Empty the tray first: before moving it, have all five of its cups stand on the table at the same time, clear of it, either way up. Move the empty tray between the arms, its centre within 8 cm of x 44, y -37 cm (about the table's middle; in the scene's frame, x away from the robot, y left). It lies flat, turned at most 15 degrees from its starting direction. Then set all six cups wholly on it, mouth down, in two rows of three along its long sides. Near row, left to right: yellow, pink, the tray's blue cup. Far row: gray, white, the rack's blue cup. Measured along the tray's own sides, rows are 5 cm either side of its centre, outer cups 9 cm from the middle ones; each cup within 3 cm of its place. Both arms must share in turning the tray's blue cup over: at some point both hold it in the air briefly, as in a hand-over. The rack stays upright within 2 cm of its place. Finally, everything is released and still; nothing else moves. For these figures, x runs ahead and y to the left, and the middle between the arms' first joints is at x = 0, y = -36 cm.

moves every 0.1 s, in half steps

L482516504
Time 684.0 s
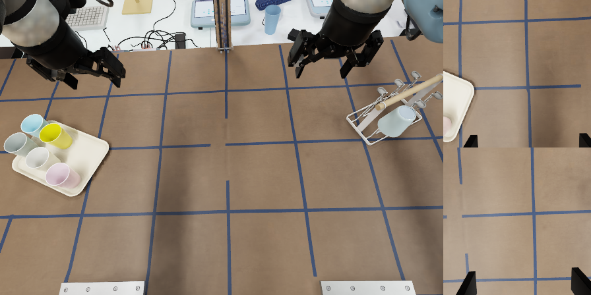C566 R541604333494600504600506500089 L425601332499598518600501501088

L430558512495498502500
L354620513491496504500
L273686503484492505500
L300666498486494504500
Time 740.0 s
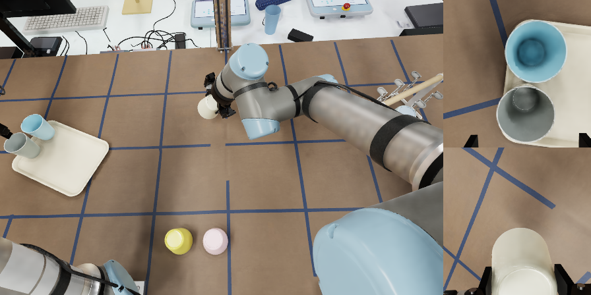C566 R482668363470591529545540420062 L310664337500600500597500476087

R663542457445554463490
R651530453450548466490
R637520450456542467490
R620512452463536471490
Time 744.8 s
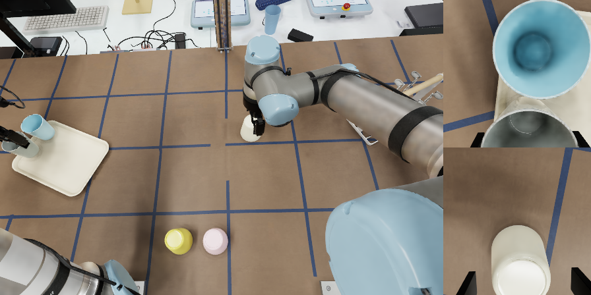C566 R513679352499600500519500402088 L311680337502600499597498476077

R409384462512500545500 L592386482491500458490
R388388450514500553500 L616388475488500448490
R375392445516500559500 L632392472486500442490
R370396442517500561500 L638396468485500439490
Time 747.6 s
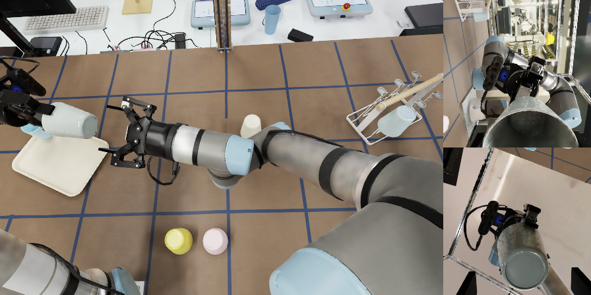C566 R423610312403500525478542412088 L406610316597500476500400500077

hold
hold
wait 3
R492500502 L505500498
R482500504 L514500496
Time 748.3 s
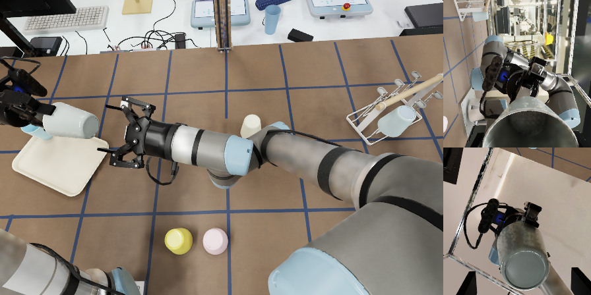C566 R423610312403500524478542412088 L407610316597500476500400500077

R472500505 L521500495
R467500507 L524498493
R472500505 L522498494
R472500505 L519498494
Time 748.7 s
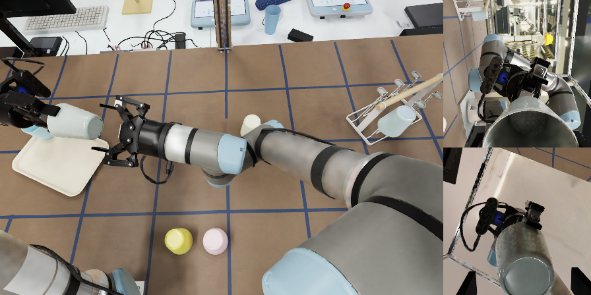C566 R419610312403500524478542412088 L409610315597499476499400500077

R474500506 L518498496
R479502505 L514498496
R485502503500500500460 L510498499
R490502501500500500460 L505498498
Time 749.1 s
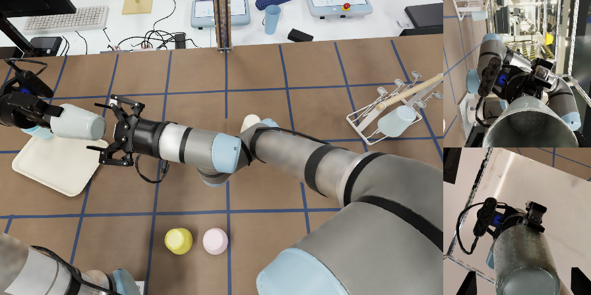C566 R417610313403500524478542412088 L411610315597499476499400500077

R495502502500500500460 L503498499
hold
R499500502498500499460
R499500502500500500460
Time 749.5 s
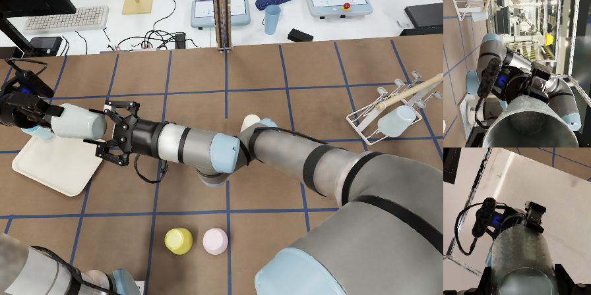C566 R416610313403500524478542412062 L411610315597500476500400500077

R500500500500500500460 L501496498500500500514
R500498500500500500460 L501496498500500500510
L501496498500500500510
L501498498500500500510
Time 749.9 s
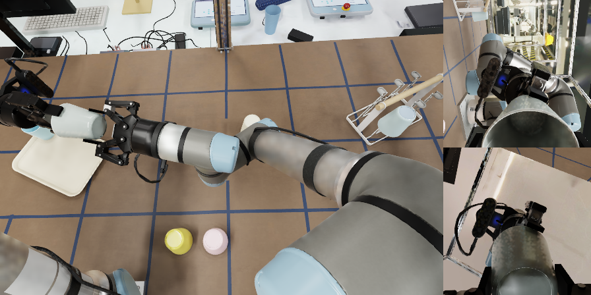C566 R416610313403500524478542412062 L411610315597500476500400500084

R515490497 L486488501500500500508
R532478492 L469478506
R540472490 L461472508
R545468488 L456470510
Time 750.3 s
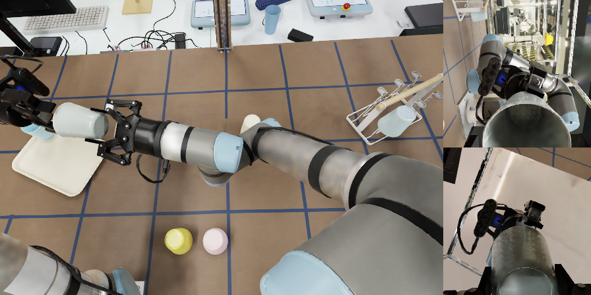C566 R418608312403500524478542412062 L409608315597500476500400500087

R534476491 L464478508
R524482493 L475484504
R514490496 L485492503
R508494498 L490496501
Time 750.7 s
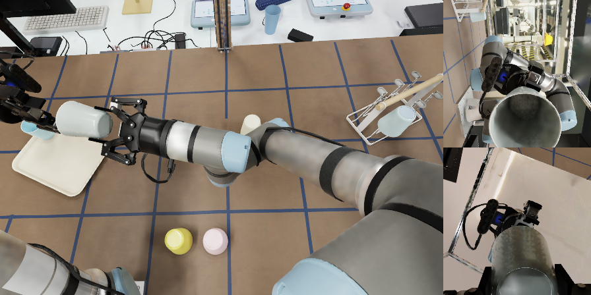C566 R422606312403500524478542412062 L406606316597500476500400500087

R505496498 L495498502
R504496497 L495500502
R503496499
hold
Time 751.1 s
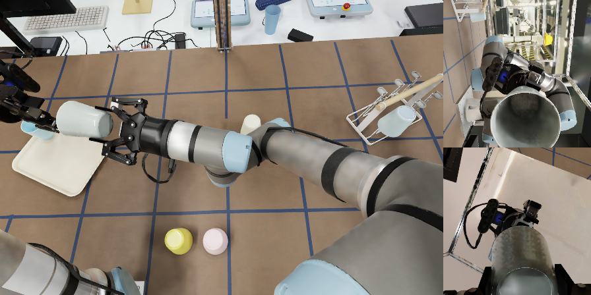C566 R422606312403500524478542412062 L405606316597500476500400500087

hold
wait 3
L500504500501502503500
L496514498503504506500
L488532498505506512500
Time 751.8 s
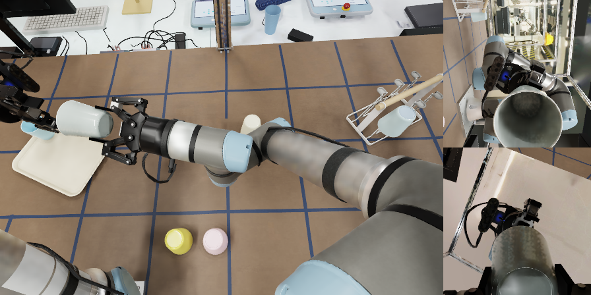C566 R422605312403500524478542412062 L405606316597501476501400500087

L479556497508510518500
L467580498513514526500
L454604500516516534500
L440624506518518542500
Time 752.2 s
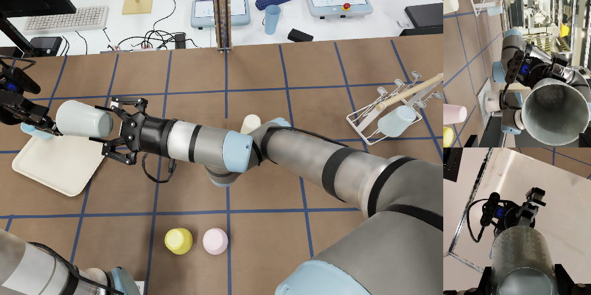C566 R422605312403500524478542412062 L401615316595511471510401495087

L424642513520520552500
L406656522522520560500
L388666534523518567500
L370672545524516572500
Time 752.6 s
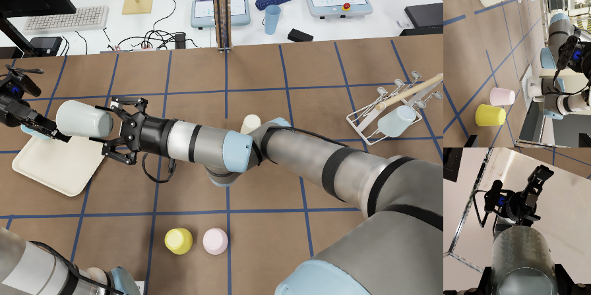C566 R422605312403500524478542412062 L390633318587536465532407484087

L353670561526514578500
L339664574526510582500
L325652587526504585500
L315638597528498586500
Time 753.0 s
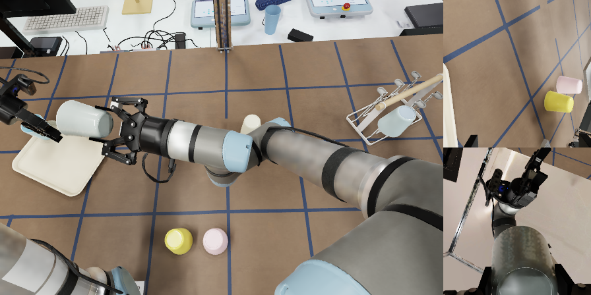C566 R422606312403500524478542412062 L372653326568566467560425473087

L308618605530494587500
L306598608531490585500
L308576609530486583500
L313556608530482578500
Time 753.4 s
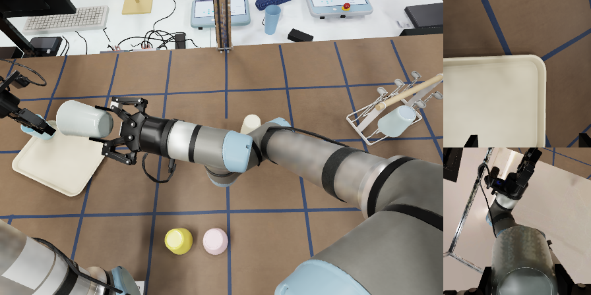C566 R422606312403500524478542412062 L349666339540589479583455467087

L325536603529480573500
L340520593528480565500
L359508583526480557500
L380498569523482549500
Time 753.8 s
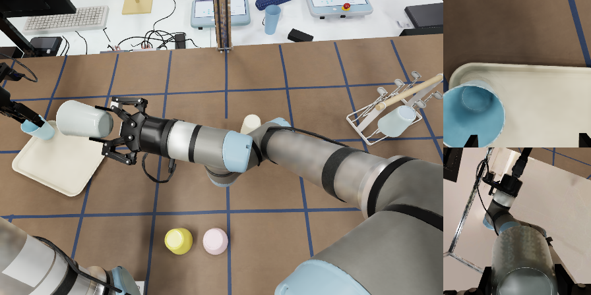C566 R422606312403500524478542412062 L329669350515599492594484471087

L404494555520484538500
L431494538514488528500
L457496524508492518500
L475498512504496509500
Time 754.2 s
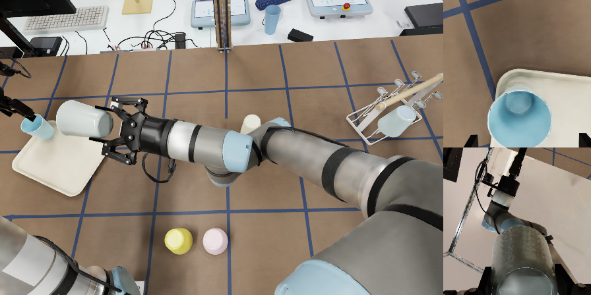C566 R422606312403500524478542412062 L319669356502600499597498475087

L488500505
L496500503
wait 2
R499502502
R498506512497502496490
R495512527497504494490
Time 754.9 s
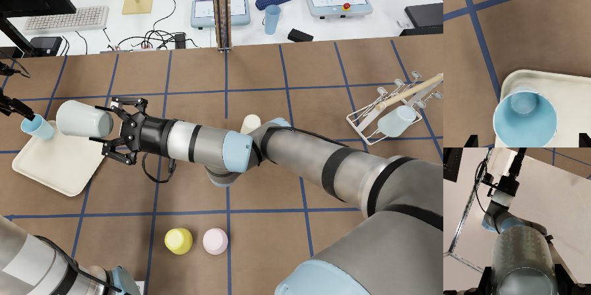C566 R422606312403500524478542412062 L319669356500600500597500476087

R490520547494508490490
R486528568494510485490
R484538587492514482490
R485548603490516476490
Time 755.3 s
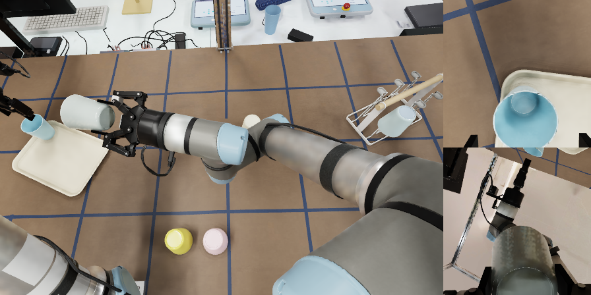C566 R421609319404506528477541412062 L318669356500600500597500476087

R484560617489518471490
R485570628486520467490
R490582636484520462490
R494594640483520456490
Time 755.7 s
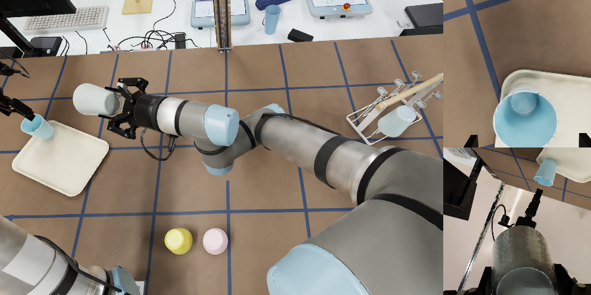C566 R419617334408520535475539412062 L318669356500600500597500476087

R500604641483520452490
R508612639483520447490
R518620633481518444490
R528626625480516441490
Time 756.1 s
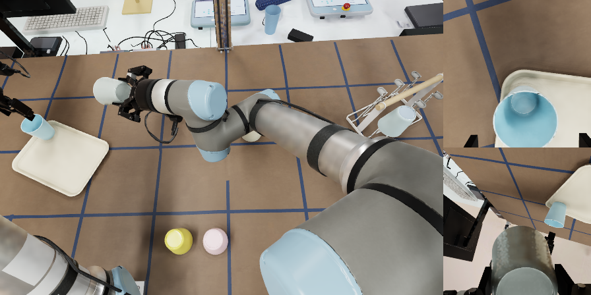C566 R419630350418541540476538411062 L318669356500600500597500476087

R539630612479512438490
R550632600478508436490
R559632587477504433490
R570628572476500432490
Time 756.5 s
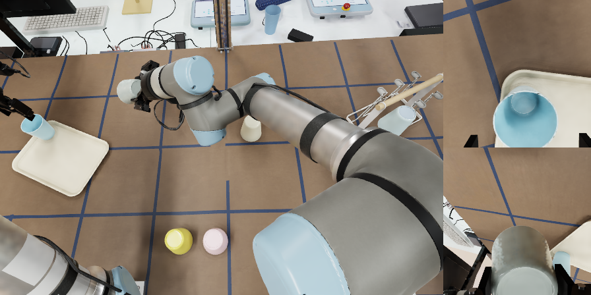C566 R424645363434565538482535408062 L318669356500600500597500476087

R580622558476498432490
R588614544476494432490
R594604529475490434490
R598594517474488435490
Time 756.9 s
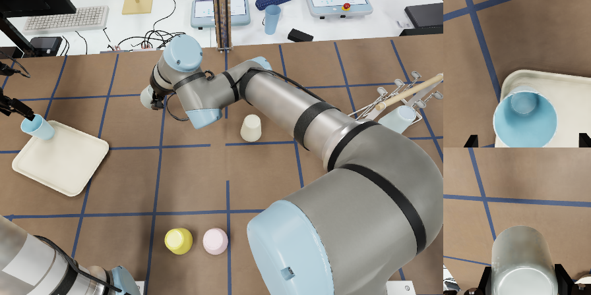C566 R434659369454584529493530405062 L318669356500600500597500476087

R600582505473486437490
R602570497473484442490
R600558488472482446490
R595546484472482451490
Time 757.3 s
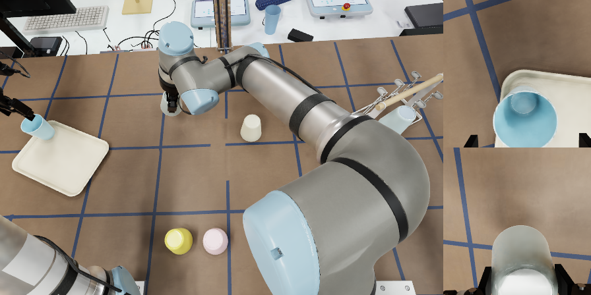C566 R446668369475595517505519402062 L319669356500600500597500476087

R590536481475482454490
R584528480476482460490
R575520480478484465490
R563514480481486472490
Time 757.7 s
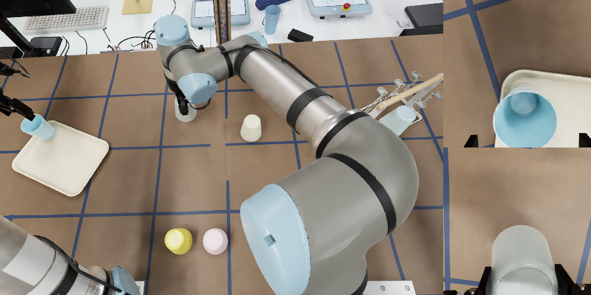C566 R456672367492599506515507401062 L319669356500600500597500476087

R552510485485490478490
R536506488489492483490
R524504493492496489490
R514502496497496494490
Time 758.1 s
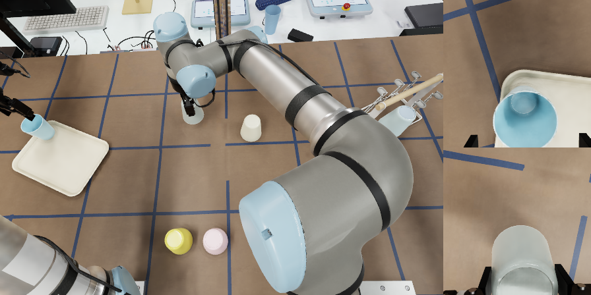C566 R461673365499600501518501402062 L319669356500600500597500476087

R507502499
R504502500
hold
hold
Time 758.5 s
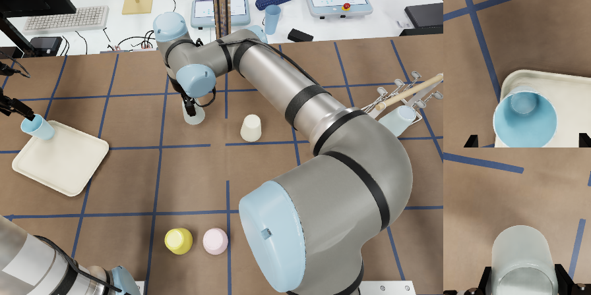C566 R461673365500600500519500402062 L319669356500600500597500476087

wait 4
R498508499 L500512500
R496516500 L500522500
R494524499 L500534500
R494528499 L500542500
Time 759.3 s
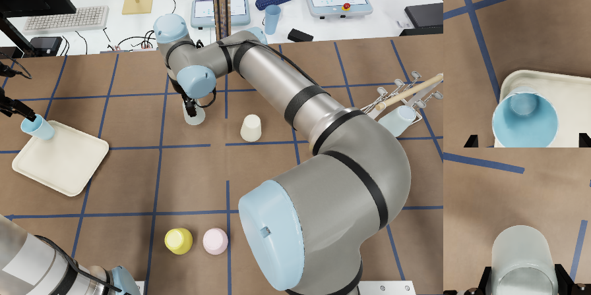C566 R461675365500600500519500402062 L319671356500600500597500476087

R495532497 L500546500
R496532498 L500548500
R496534498 L500546500
R498534499 L500544500
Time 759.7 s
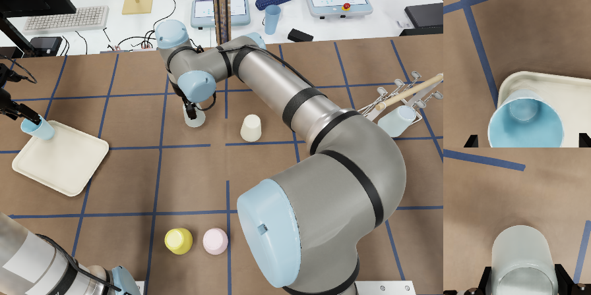C566 R461679365500600500519500402062 L319676356500600500597500476087

R498534499 L500540500
R498532499 L500538500
R498526499 L500536500
R498522499 L500536500
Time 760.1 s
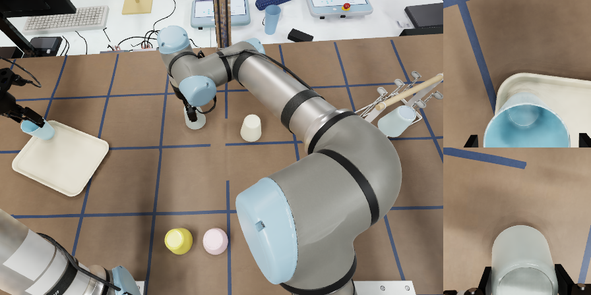C566 R461682365500600500519500402062 L319680356500600500597500476087

R498518499 L500532500
R498516499 L500530500
R498510499500500500527 L500522500500500500460
R498506499500500500527 L500514500500500500460
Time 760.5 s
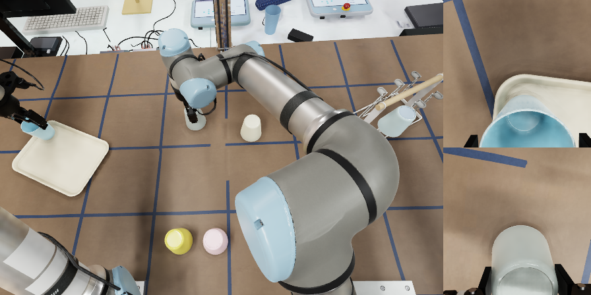C566 R461684365500600500519500402062 L319684356500600500597500476087

R498504499500500500527 L500510500500500500460
R498502499500500500527 L499506502
R498500499500500500520 L500504500500500500460
L500504500500500500460
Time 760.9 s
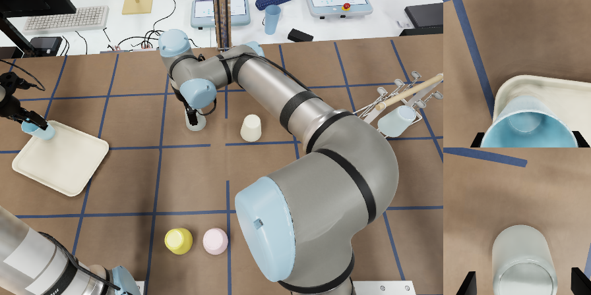C566 R461684365500600500519500402088 L319684356500600500597500476077

R499472497 L500474500500500500460
R497444496 L501446498
R479414480503500515500 L522418485496500486490
R459390466508500532500 L541392475494500474490
